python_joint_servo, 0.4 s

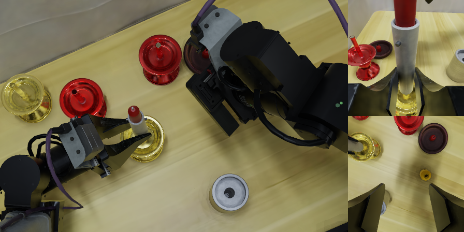R joints 33 78 71 -45 5 6, 292 -134 205, 57 26 -78, 42 -91 0, 69. L joints -25 115 38 84 60 -7, 303 5 128, 9 -99 6, -100 -9 2, 24. Camera 117 23 958, 22 -9 -97, -38 -92 0
right.servo_j([0.570, 1.366, 1.242, -0.777, 0.084, 0.110])
right.gripper.move(0.069)
left.servo_j([-0.435, 2.003, 0.657, 1.466, 1.044, -0.120])
left.gripper.move(0.024)

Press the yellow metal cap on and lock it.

right.servo_j([0.524, 1.329, 1.074, -0.665, 0.234, 0.289])
left.gripper.move(0.013)
